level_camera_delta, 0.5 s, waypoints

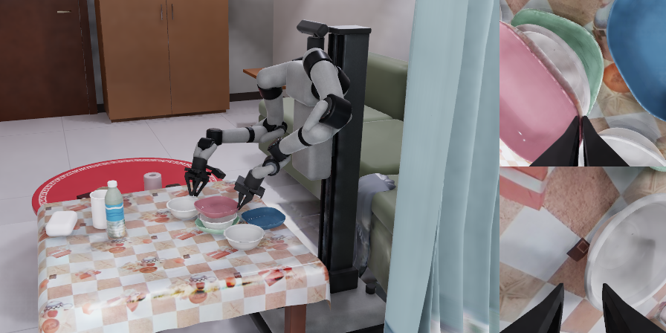R -211 814 1937, -19 91 -37, -40 -41 -82, 33. L -35 782 1742, -44 90 5, 89 44 -14, 3. Camera 873, 0 34 94, 100 0 0

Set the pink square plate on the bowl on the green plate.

R498520487500499500498 L502515503501501500497
